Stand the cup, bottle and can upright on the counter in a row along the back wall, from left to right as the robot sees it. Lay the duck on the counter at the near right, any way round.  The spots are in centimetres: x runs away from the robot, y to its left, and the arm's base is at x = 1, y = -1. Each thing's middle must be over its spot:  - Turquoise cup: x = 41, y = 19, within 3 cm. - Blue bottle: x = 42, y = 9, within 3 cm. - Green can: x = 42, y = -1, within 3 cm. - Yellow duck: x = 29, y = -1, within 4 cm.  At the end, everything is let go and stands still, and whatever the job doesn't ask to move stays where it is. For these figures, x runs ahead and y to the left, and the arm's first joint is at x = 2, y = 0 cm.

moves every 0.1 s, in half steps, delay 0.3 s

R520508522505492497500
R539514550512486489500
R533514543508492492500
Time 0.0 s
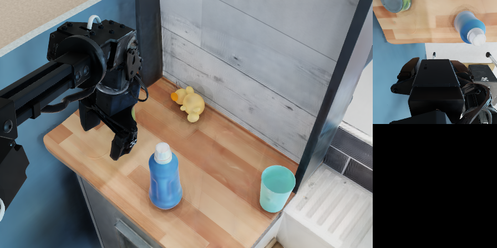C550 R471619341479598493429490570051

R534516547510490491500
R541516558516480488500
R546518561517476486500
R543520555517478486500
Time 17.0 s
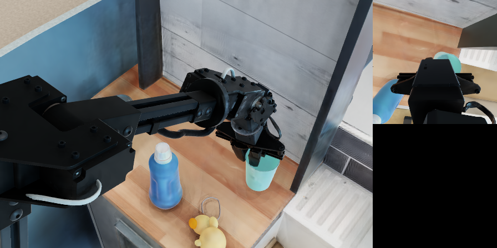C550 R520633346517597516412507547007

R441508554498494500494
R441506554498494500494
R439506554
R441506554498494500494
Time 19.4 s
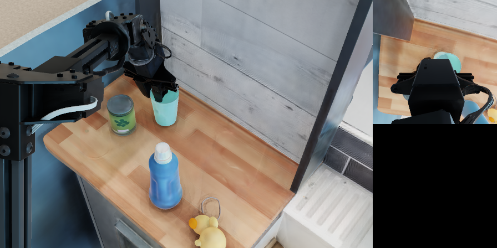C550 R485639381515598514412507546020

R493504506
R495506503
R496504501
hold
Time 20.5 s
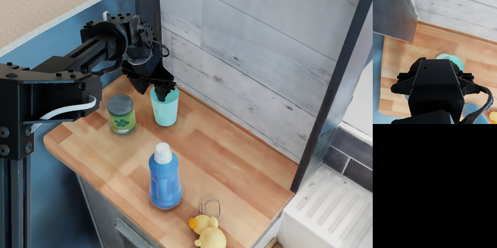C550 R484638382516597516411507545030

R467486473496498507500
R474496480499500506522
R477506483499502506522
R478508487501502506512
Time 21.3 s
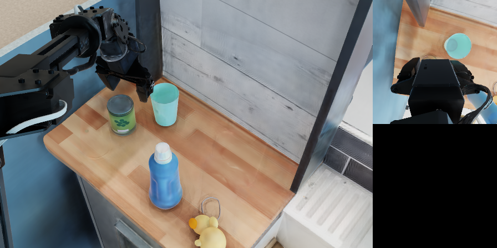C550 R475632376512598518410503544050

R486504493
R488500495
R493498498
R496496499
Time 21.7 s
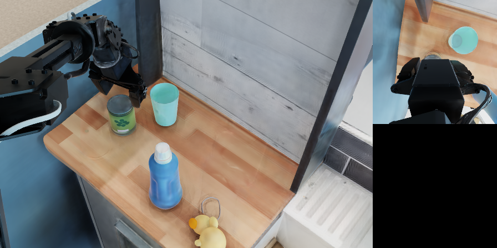C550 R472634374510598519411501545050

R498496499
R497498497
R498496499
hold
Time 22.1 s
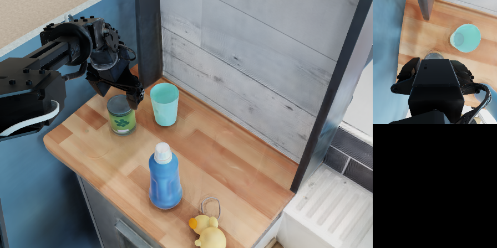C550 R472634374510598519411500545050

hold
hold
hold
hold
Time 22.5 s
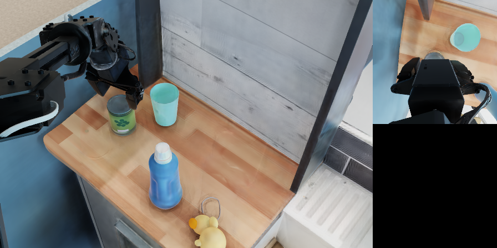C550 R471634374509598519411500545050

hold
R501524496496500501500
R500546490494500501500
R502548493
R503548495498498499500
R502536500
R504526501
R504516501500500498480
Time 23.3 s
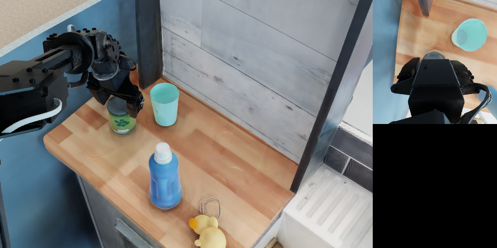C550 R471639373509598519411499545050

R504510501500500498480
R502504500500500500488
R502504500500500500488
R502504500500500498488
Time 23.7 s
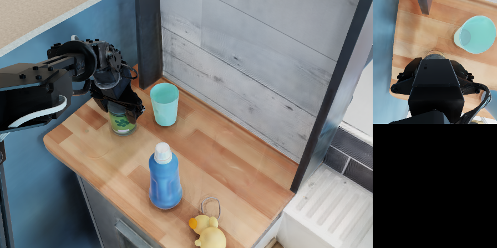C550 R471643374509598519411499545043

R503486503501500498490
R500468510506500499490
R499458506502500501490
R498454499498498500490
R500466500
R500480502
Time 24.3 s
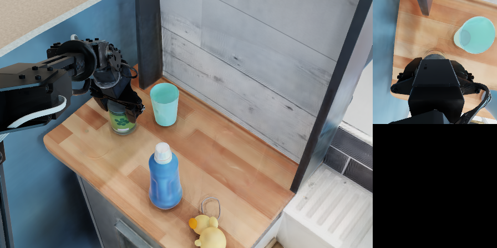C550 R471642374509598520411499545043

R500490500
R500492500
R500492500
R500492500
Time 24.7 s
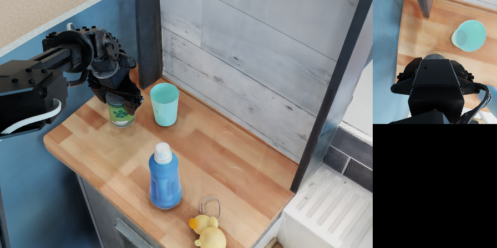C550 R471637374509598520411499546043

R500494502
hold
hold
hold
hold
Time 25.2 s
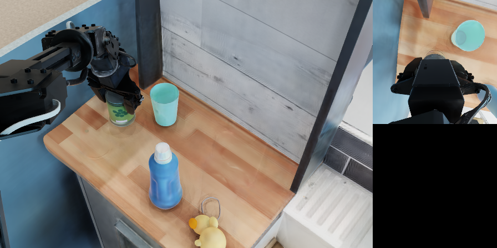C550 R471637374509598519411499546043

R504470499500506502490
R510440498500512502490
R537418491502516500490
R561412481504518499490
R574450476504520499490
R584488471504522499490
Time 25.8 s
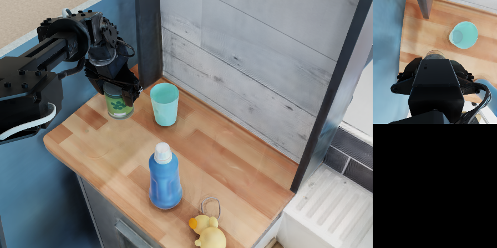C550 R471630373509598517412500547043

R580510466500522502490
R552510477500514502490
R552514479502516500490
R562520474502518500490
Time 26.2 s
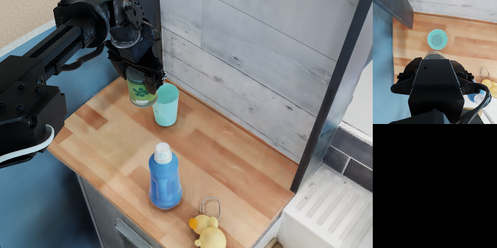C550 R483621369512598517418500557043

R572526468500520500490
R556518476500516500490
R554520476500516502490
R562526474500516502490
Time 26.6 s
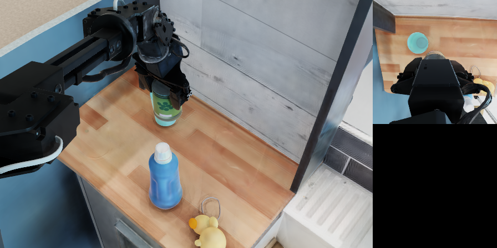C550 R493623364513598516424500564043

R572530468498520500490
R555524474498516500490
R553522474500516500490
R566524474502516500490
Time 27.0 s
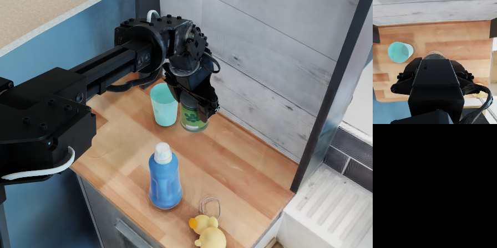C550 R503625360515598516430499571043

R577526469502518500490
R556518476502516500490
R550528477502512500490
R551534481504510499490
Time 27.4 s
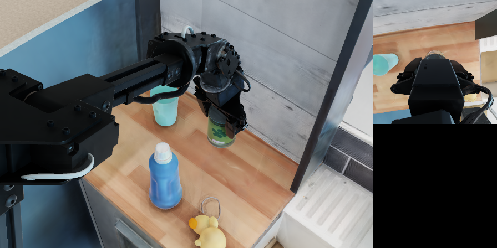C550 R513629355516598513436500577043

R550538477500512500490
R548532478500512500490
R532520486502508500490
R518522491502506500490
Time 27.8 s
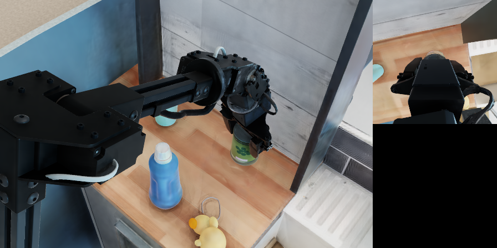C550 R521634351516598512441500581043

R513526493
R510530491
R510526491
R508524492
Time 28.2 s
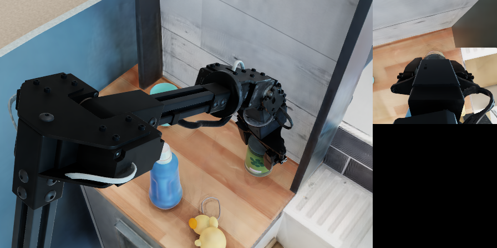C550 R526637350517598512444500583043

R506524490
R508524490499504502490
R508524490
R506518492
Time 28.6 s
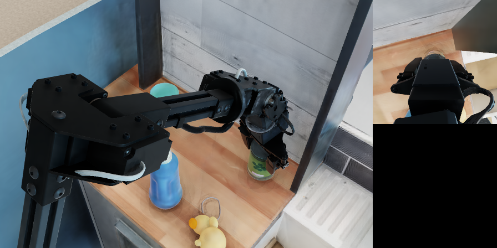C550 R527640350518598513444499583043

R507512494502504500514
R507506496502504500509
R505506495500504500507
R504508493
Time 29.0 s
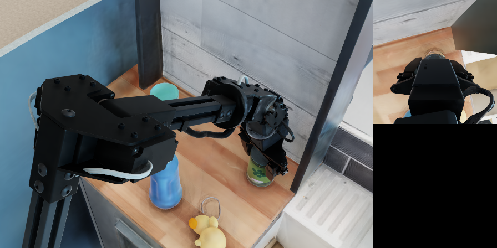C550 R527643349517598512444500583043

R506508492
R503506495
R501504496
hold
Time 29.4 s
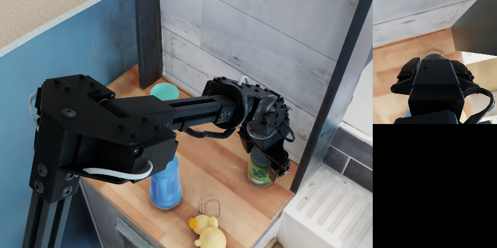C550 R528643349517598512445500583050

hold
hold
R502458508505498497500
R504416517510498491500
